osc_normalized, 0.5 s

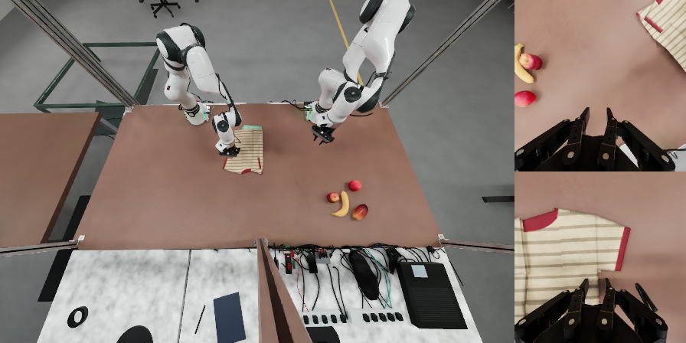R 354 -199 21, 0 -1 -100, -1 -100 1, 38. L 375 385 243, 0 1 -100, -70 -72 0, 39. Camera 877 -12 1040, -35 1 -94, 1 100 0

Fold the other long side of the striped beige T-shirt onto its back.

[-0.001, 0.016, -0.012, 0.000, 0.000, 0.000, 0.15, 0.000, 0.000, 0.000, 0.000, 0.000, 0.000, 0.15]
